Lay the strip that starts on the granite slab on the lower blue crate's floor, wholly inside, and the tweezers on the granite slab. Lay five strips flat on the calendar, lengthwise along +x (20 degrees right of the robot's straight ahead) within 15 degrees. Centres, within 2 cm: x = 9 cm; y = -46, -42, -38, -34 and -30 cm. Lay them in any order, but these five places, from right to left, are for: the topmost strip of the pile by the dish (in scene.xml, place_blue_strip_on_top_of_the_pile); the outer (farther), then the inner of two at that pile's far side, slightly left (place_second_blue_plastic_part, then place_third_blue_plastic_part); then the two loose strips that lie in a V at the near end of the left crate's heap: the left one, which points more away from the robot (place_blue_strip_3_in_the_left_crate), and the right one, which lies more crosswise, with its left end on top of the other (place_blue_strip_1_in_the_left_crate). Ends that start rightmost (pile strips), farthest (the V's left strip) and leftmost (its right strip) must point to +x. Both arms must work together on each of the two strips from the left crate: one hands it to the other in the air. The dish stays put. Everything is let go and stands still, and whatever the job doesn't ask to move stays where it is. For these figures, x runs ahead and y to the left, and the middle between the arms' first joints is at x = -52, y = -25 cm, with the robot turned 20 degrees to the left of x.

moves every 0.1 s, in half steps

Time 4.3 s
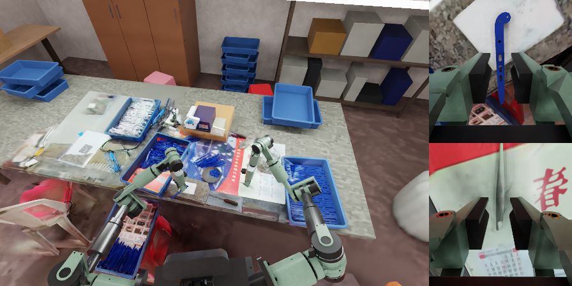C549 R540792418496600502544500590021e593749377 L440784406499600500568500427020e384730365

R497504503 L499504499
R499504501e486512494
R497502500e485512492 L497504500
R497504500500502500500 L499504499
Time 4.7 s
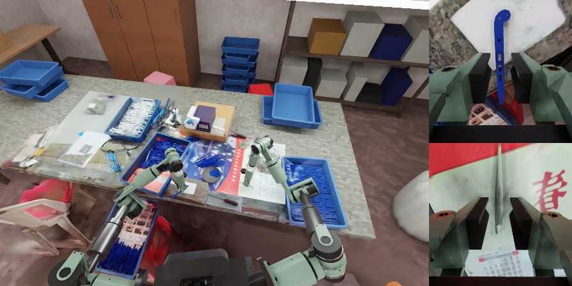C549 R540792419496600502544500590021e591751376 L440785405499600499568500427020e384731364

R497504503 L499504499500498497500
R496504501500502500500 L497504500
L497504500
R500502500 L500502500
